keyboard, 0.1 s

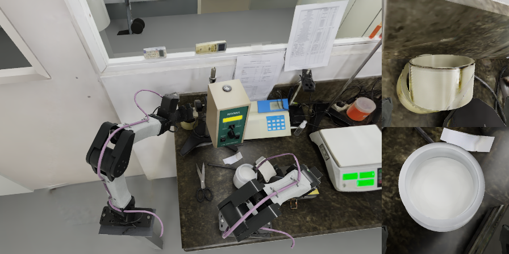R 252 809 304, -37 80 48, 79 0 61, 89. L -47 783 625, 35 61 71, 89 -45 -6, 89. Camera 927, -1 82 57, 100 1 0

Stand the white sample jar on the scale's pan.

R> a2 f1 w3
